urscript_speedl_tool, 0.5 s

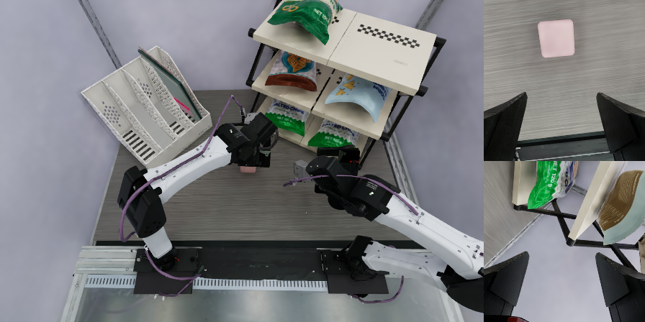R 286 655 361, 21 53 82, -4 -83 55, 86. L 4 737 415, 9 85 52, 99 -4 -10, 86. Camera 914, -2 87 49, 100 2 0

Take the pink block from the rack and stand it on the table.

speedl(in_tool([0.000, 0.000, 0.000, 0.00, 0.00, 0.00]), a=5) # right
rq_move(0) # right
speedl(in_tool([-0.002, 0.002, 0.001, 0.00, -0.01, 0.01]), a=5) # left
rq_move(1) # left
